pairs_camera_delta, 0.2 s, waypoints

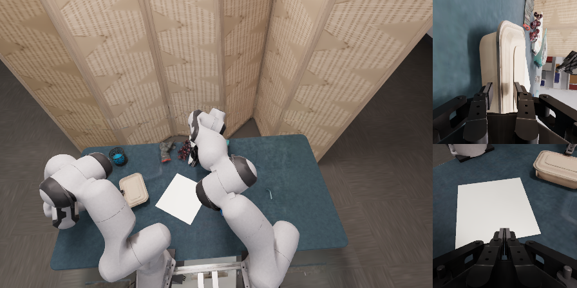R -123 110 1234, -43 86 28, -79 -50 34, 1. L -530 277 1223, 81 -9 57, 38 -66 -64, 30. Camera 1223, 1 -57 -82

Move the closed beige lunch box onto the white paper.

R: position x=+0 y=+1 z=+0 rotation rx=-0.1 ry=-0.1 rz=+0.1 grip=-1 | L: position x=-1 y=+1 z=+0 rotation rx=-0.2 ry=-0.1 rz=-0.1 grip=+1
